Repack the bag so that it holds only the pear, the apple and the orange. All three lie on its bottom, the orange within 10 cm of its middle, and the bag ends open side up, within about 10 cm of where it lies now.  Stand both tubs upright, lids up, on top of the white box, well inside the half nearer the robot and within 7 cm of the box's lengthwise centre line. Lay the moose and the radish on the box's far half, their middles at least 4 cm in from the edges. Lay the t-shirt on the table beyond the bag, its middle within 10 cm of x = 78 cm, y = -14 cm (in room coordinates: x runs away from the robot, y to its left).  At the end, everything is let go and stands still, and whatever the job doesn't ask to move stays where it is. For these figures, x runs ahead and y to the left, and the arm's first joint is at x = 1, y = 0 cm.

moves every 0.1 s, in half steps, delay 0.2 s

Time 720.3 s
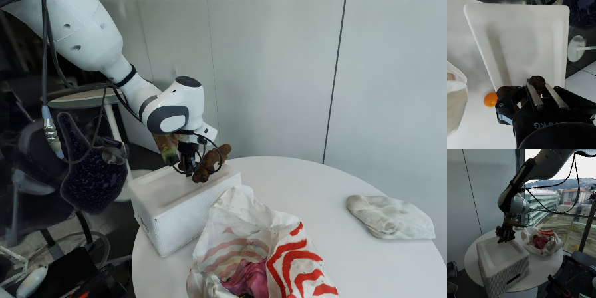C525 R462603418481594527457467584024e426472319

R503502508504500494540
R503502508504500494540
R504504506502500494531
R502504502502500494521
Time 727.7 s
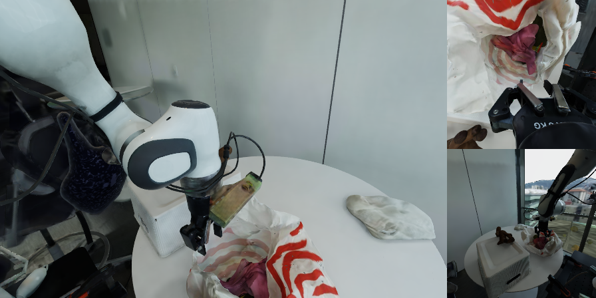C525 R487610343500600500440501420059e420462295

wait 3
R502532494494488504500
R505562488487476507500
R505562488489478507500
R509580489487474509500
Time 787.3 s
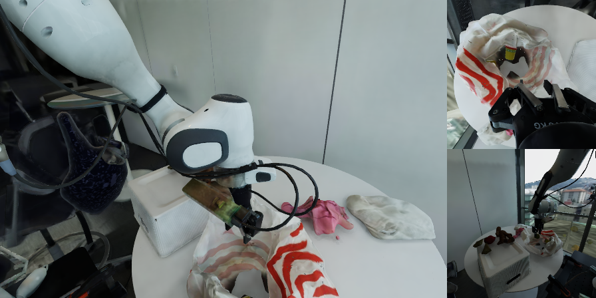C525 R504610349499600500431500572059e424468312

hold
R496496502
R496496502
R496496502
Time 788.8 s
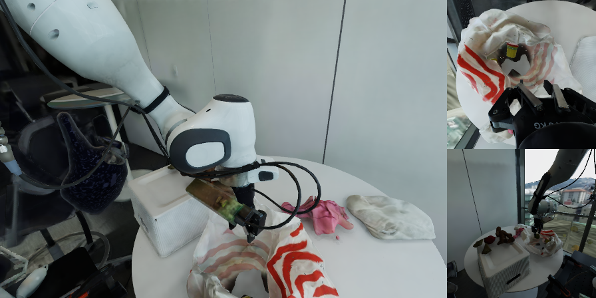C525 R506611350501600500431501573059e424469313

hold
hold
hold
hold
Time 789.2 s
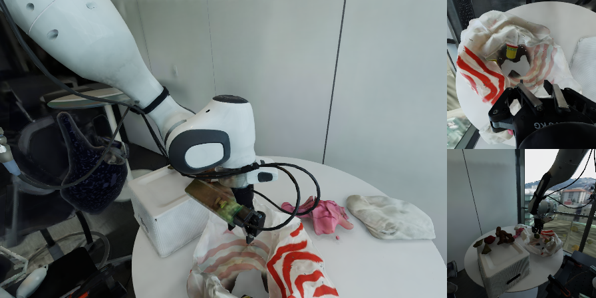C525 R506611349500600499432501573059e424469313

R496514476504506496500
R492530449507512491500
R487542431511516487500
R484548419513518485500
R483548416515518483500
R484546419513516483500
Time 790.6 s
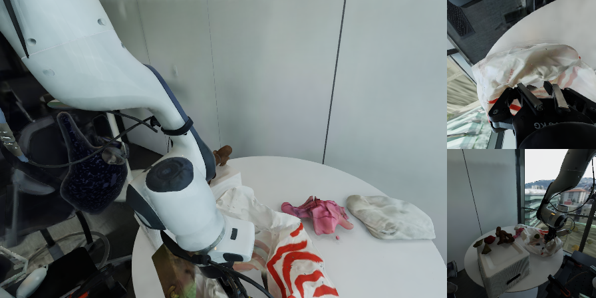C525 R499625323521597511451500587059e434470306

R522568502
R524572506
R525570514
R525564518e534552557
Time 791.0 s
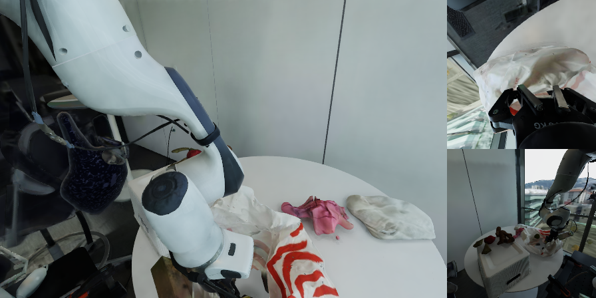C525 R499630320522597511452501588059e439473309

R523556518
R521550516
R519540516
R519538514
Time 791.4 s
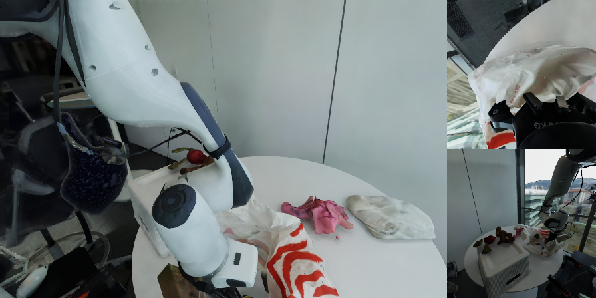C525 R501636320522597511452501588059e442478314

R519536512
R519538512
R517536511
R515532511
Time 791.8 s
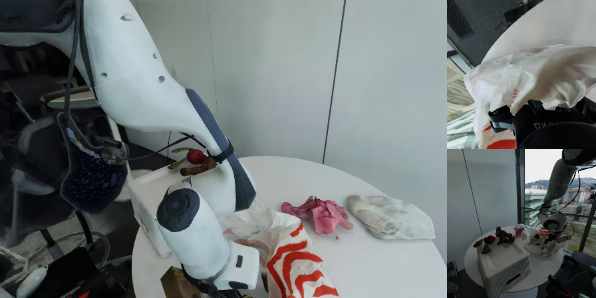C525 R501639321522597510452501588059e444480317

R513528511
R513524511
R513522511
R513520511
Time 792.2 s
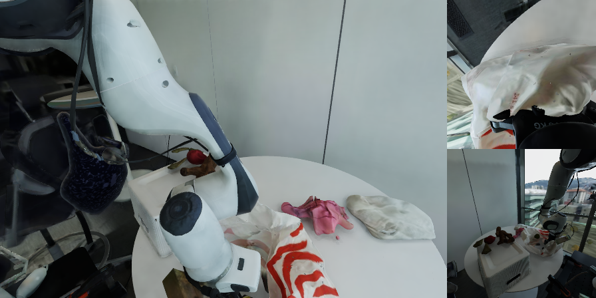C525 R502641321522597510452501588059e445482318

R511520511
R509518507502498498460
R508514505502498498460
R504508502500500498460
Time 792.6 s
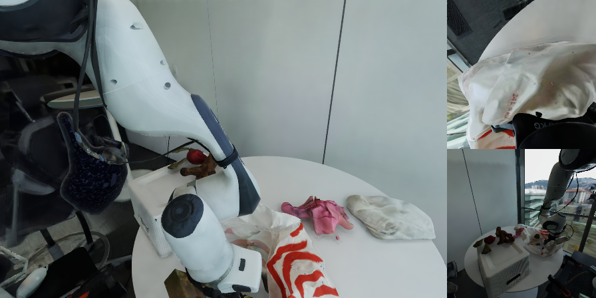C525 R503642322522597511452501588058e445483319

R502502502500500500460
R498502500500500500460
R498502500500500500460
R498502500500500500460
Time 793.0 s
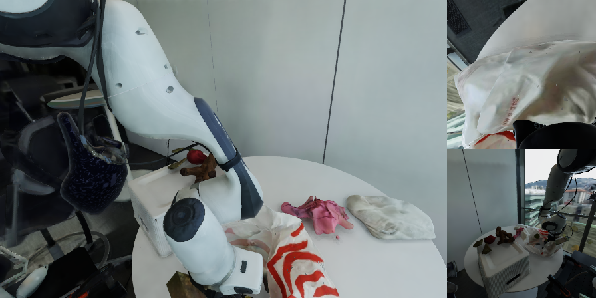C525 R504643323523597512451501587041e446484320

hold
hold
hold
hold
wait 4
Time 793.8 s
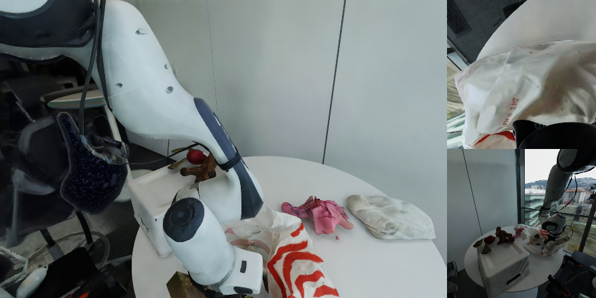C525 R504643322523597512451501587041e446484320

R498476500
R498450502
R500424504
R502398506
R504380506
R506380506
R508378505502504494490
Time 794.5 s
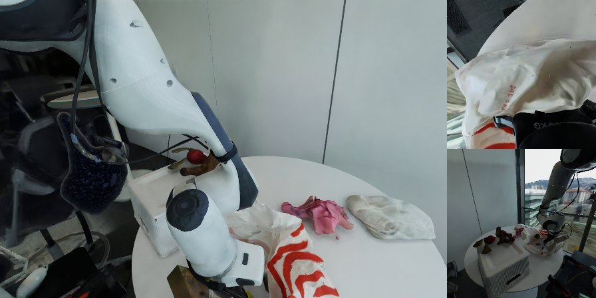C525 R504639324520597512450500587041e445481316

R500388504500504494490
R497374514500504494490
R492360527502504496490
R484384531504504498490e392434423
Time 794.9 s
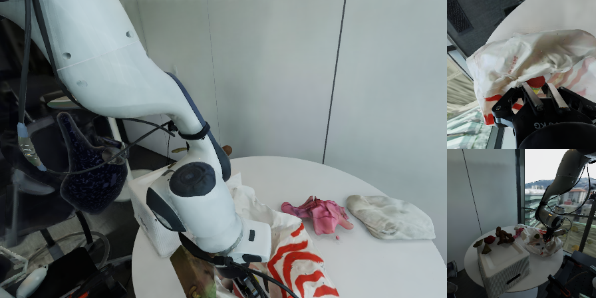C525 R507627326521597511450501586041e438473308

R476410528508504501490e417448429
R470440522510506501490
R473462516510504501490
R481474511506504500490
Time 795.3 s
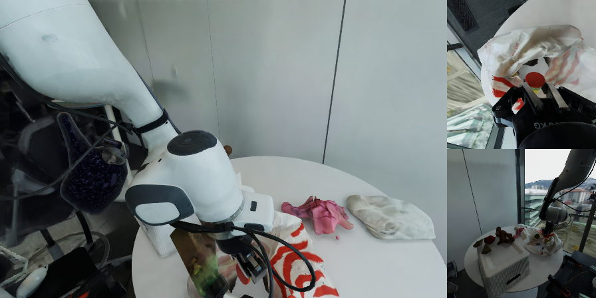C525 R509615328523597509450504586041e427466304

R489478511506502498490
R491478513506502498490
R491478515506502498490
R493480513506500498490
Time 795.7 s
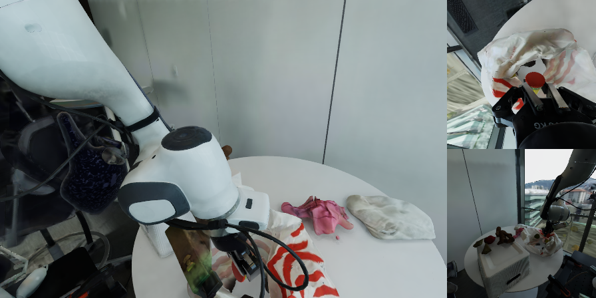C525 R507613328522597509451503587041e425465302

R493484509
R498490504
R500496500
hold
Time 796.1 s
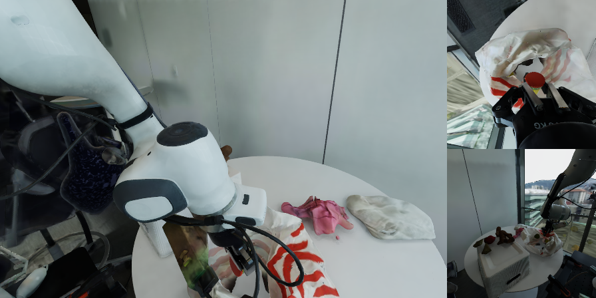C525 R506611329522597512451500587041e423464299

R504502496
R506504496
R506504494
R506504494
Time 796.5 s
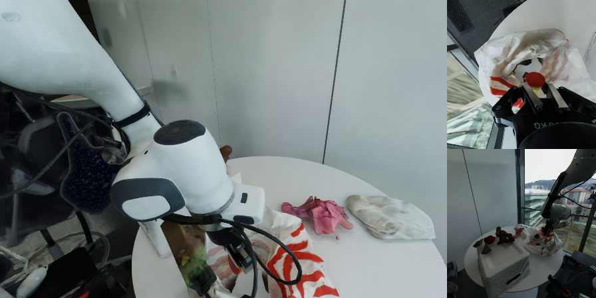C525 R505610330522597513451500587041e423463298

R506504496
R504504498
R504504500
R504504500
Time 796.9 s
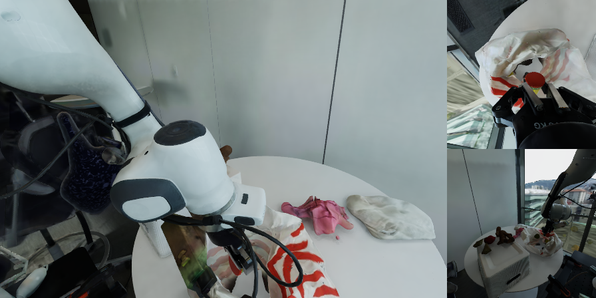C525 R506610329522597513451500587041e423463298

R504502500
R506500500
R506500500
R506498500
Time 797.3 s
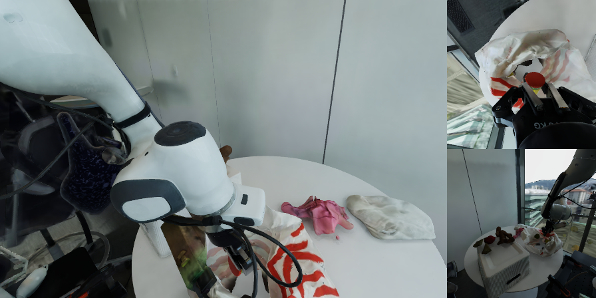C525 R505611329522597512451500587041e423463298

R504498500
hold
hold
hold
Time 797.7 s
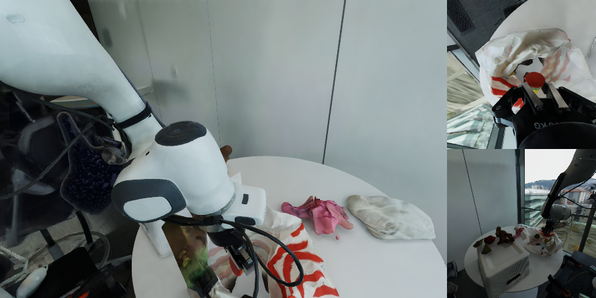C525 R506611329522597512451500587041e423463298

hold
R482488523505512510490
R464476543510522521490
R462478545510522521490
R447468558516526525490
R439460563518530531490
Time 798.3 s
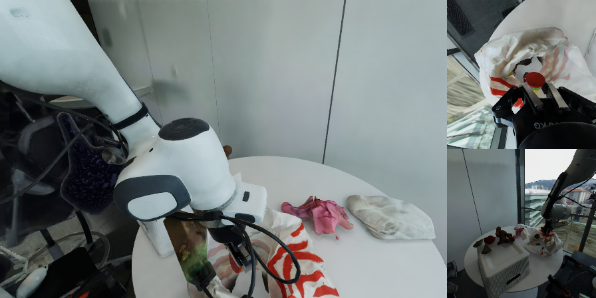C525 R505610331520597512455499590041e422463297

R446466550516524527490
R443460556518528529490
R437458561517532533490
R446466550514526529490
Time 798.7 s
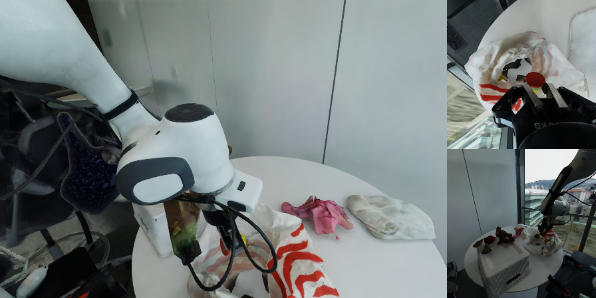C525 R500606339512598516468489594041e420462293

R441460560516526531490
R434458567517530533490
R441464558516526529490
R436460567518528531490
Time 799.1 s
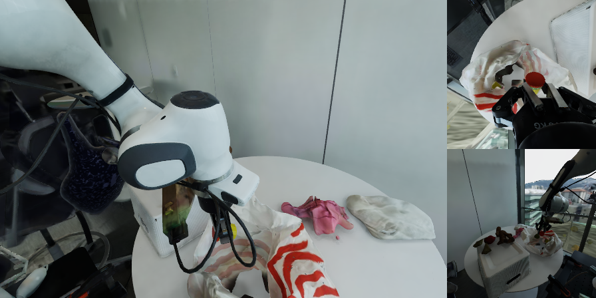C525 R495602345503598520482481596041e418461289

R430458573519532536490
R439464559516526529490
R437458565518528531490
R430456571519532536490
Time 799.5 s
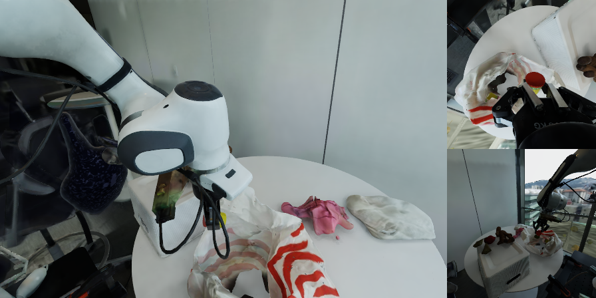C525 R489598353495596526497474596041e417460287

R439462559518526531490
R434458567517526533490
R430458573519530536490
R421456584521536542490
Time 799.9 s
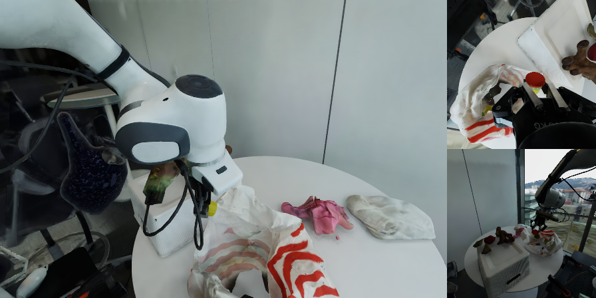C525 R483595360488593534513468594041e416460285

R417456590523538544490
R414460592523538544490
R416462592523538544490
R416468592523538544490
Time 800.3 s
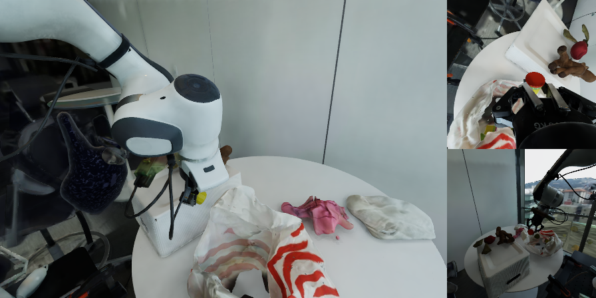C525 R475591370481588544534464587041e415460285

R416472592523538544490
R416480592520538546490
R417488590520538546490
R419498588518538546490
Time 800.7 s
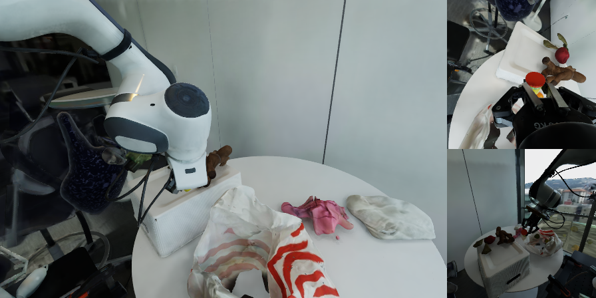C525 R465588382476578557556463574041e415460286

R421504588519538544490
R423510588519538542490
R427512590521536540490
R446506570518524529490
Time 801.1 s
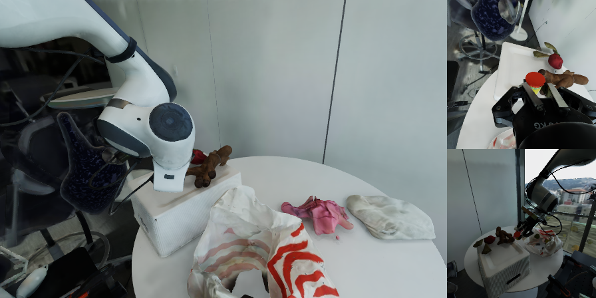C525 R455588394474568569577471557041e414460292

R450506572518524528490
R450504578520528530490
R459500565518522524490
R452504570518524526490
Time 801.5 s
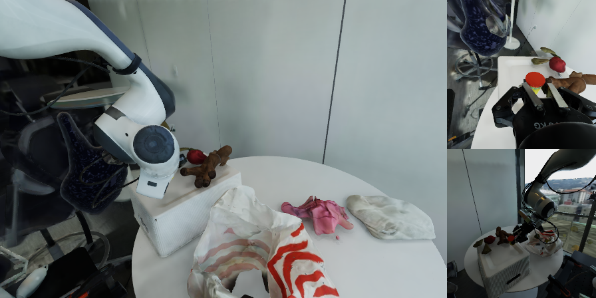C525 R447591403476559577588481543041e413462299

R450504578520528530490
R459500565518522524490
R459516563516520521490
R463524561516522521490
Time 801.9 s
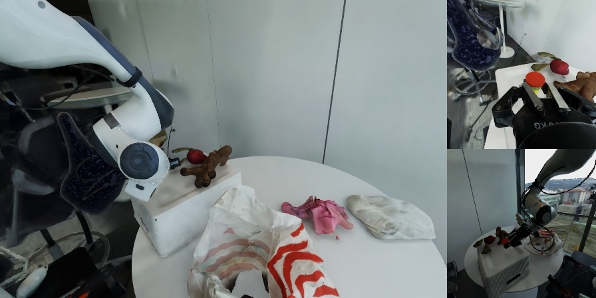C525 R441592411480552583595490529041e412463306

R472520552515518517490
R479530538511510511490
R490530529510506505490
R496528524510504503490
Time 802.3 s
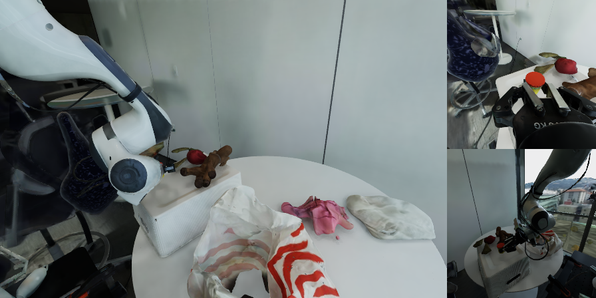C525 R436597417483547587598498520041e410466313

R496524522510504503490
R496518522508502503490
R496512522508502501490
R496506522510504501490
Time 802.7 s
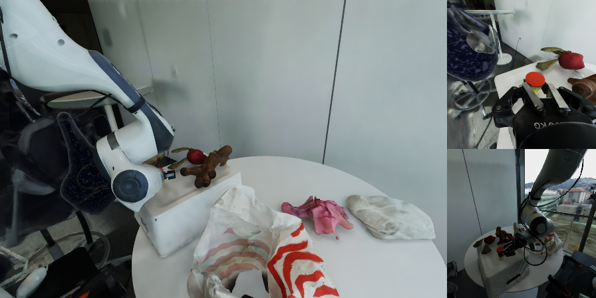C525 R435603418483546587598499519041e410469320

R496504520510504501490
R497504518510504501490
R497504518510502501490
R497502516508502501490
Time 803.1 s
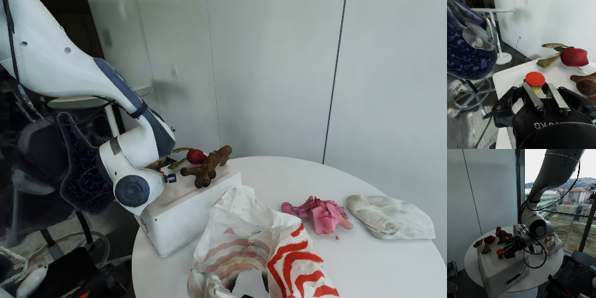C525 R435606418483546587598499519041e410471323

R499502514508502501490
R499502512506504500525
R499502510506504500525
R499502510506504500525
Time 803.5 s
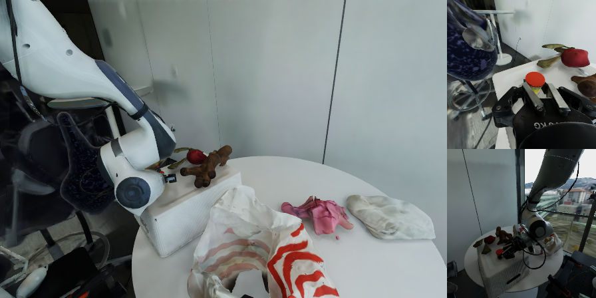C525 R435607419483545588598499519041e410471324

R499498512506502500517
R497494512508502501508
R499492510506502500500
R502492506
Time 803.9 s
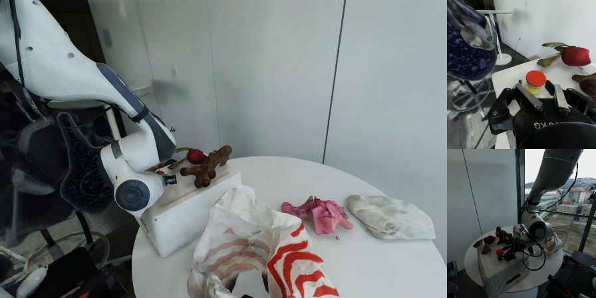C525 R435608419484545588598499519066e410472325

R502494502
R502494500
R500496498e511496493
R498496498
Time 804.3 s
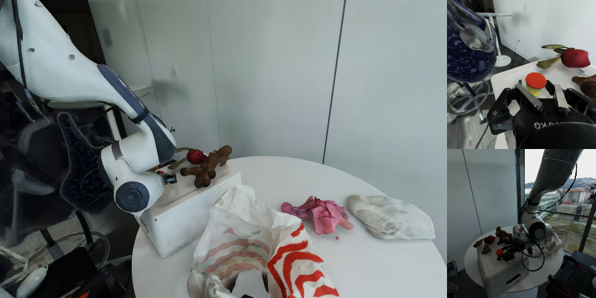C525 R435607420485543589598499518066e410473326

R498496498
R500494498
R498494498
R496494498
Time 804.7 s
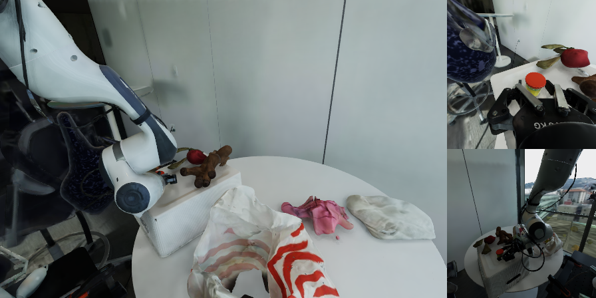C525 R435607420485542589598499518066e411473325

R498496498
R498498496
R500500494
R500502494
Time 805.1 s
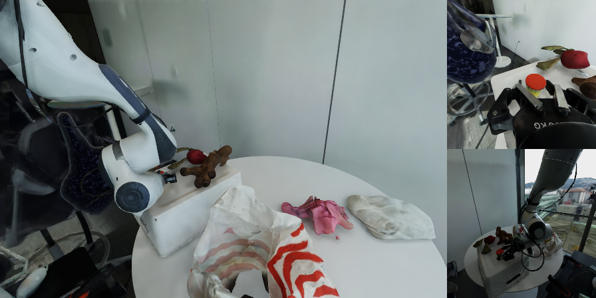C525 R435607421484542589598499518066e411472325

R498502494
R498502494
R498502496
hold
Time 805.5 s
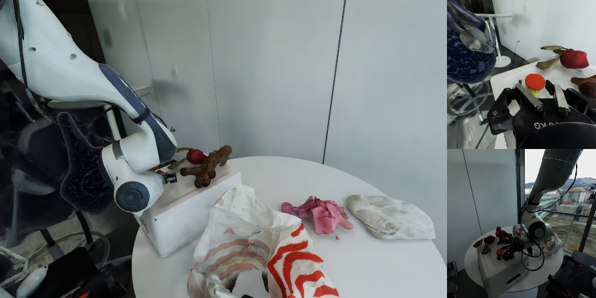C525 R435607421485542589598499517066e411472325

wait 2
R502458480
R505416462
R515394441498494498500
R526384426498490496500
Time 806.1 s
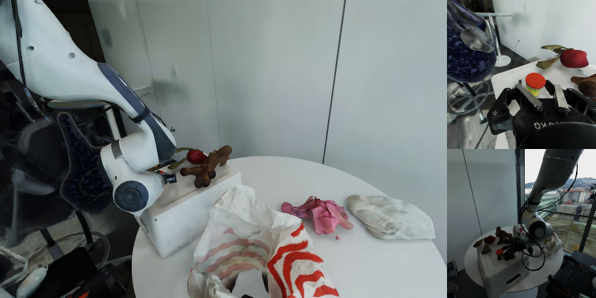C525 R435606419485543589598498518066e411471322

R533408418495480490500
R533436418491472485500
R532466422487466481500
R534484426483464481500
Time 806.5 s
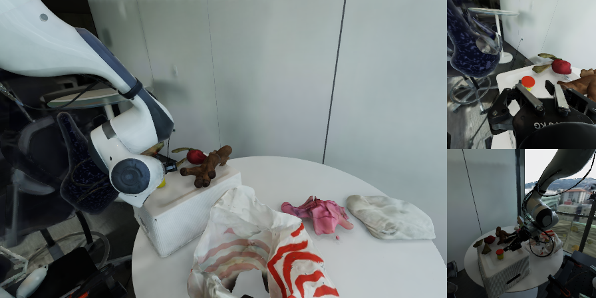C525 R439592410481547586596491526066e412463306

R536496429484462479500
R538500429482462478500
R540502429482464478500
R540500429482464478500
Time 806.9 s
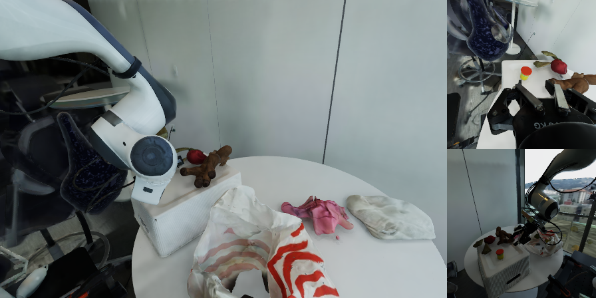C525 R445589398471557577586481547066e414461295

R541500433482464476500
R545502435482464476500
R549506442482464476500
R552510448482464476500
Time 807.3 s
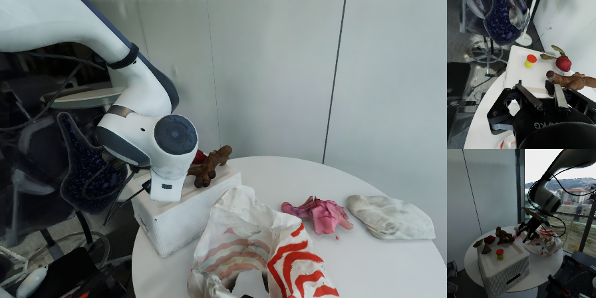C525 R452589387465568565571473566066e414460289

R556514454480464476500
R558520456480462478500
R561526461480462478500
R565532463478460478500
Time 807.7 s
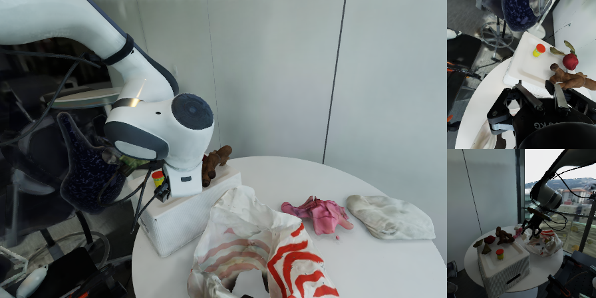C525 R460590378466578552551469580066e415460287

R569542467478458478500
R570548471476458478500
R574554476476456478500
R578558478476456476500
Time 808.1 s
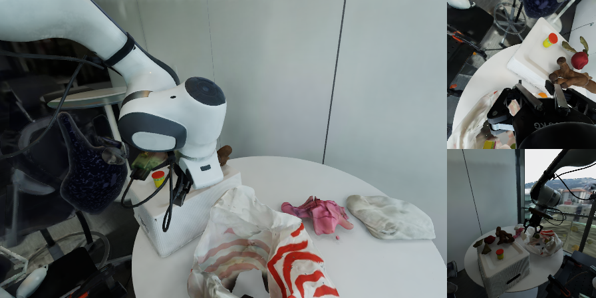C525 R469592372470587539530469590066e416460289

R582560480476456476500
R586562481474458474500
R590564483474458472495
R592564483474458472495
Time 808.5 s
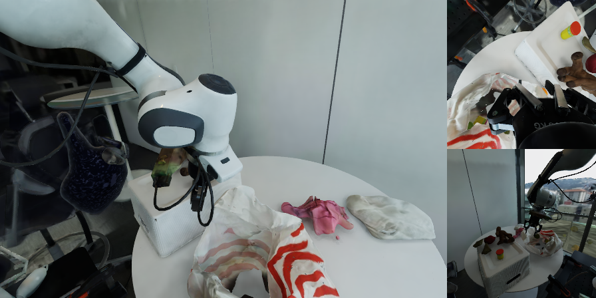C525 R479597369476593526505475597066e418462297

R587562485476460472500
R581558486478464476500
R569552487480470478500
R551540492483480487500
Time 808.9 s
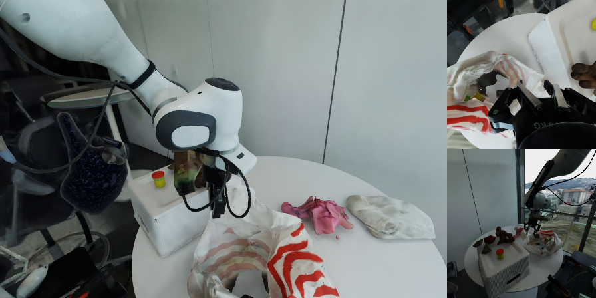C525 R490603367486598513482484597061e421465306

R545534494485482489500
R541528493487484489500e515522537
R539526493489486489500e515520533
R535528493489488491500
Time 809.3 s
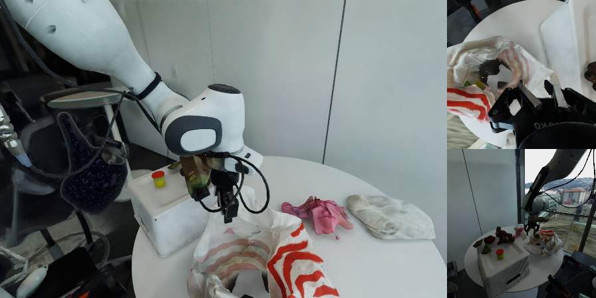C525 R496607366492599507471491595061e423468312

R533528495489488491500
R530528496489488491500
R530528496489488491500
R526528496491490493500
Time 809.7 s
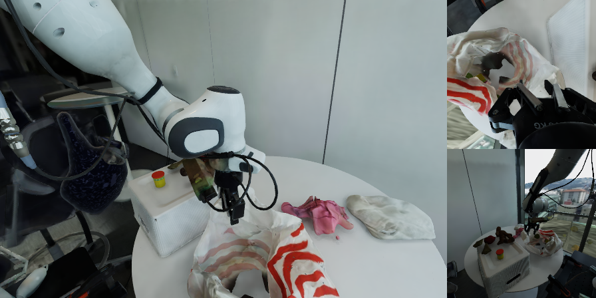C525 R500608365497600504465495594061e424469313

R522524498492492495500
R516522499492496497500
R514518499492498499500
R514518499492498499500
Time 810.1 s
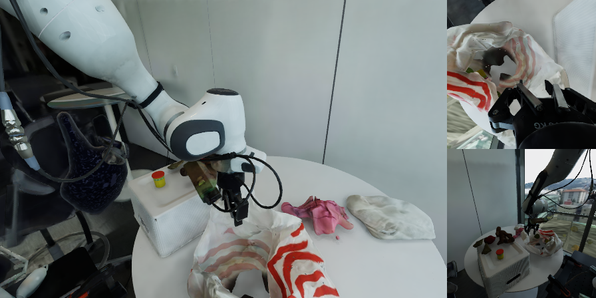C525 R502610364500600503461497592061e424470315

R512518499492498499500
R510516499494498500500
R506512498
R502506500
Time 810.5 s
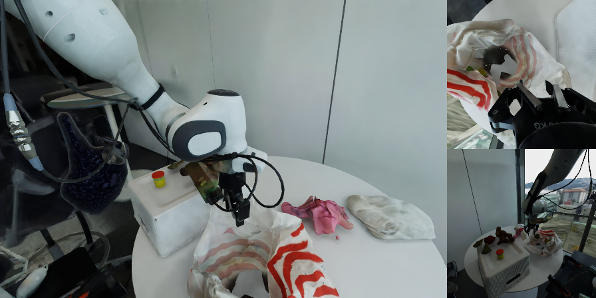C525 R503611365500600501460499592061e425470316

hold
R496496500
R494494500
R494496500
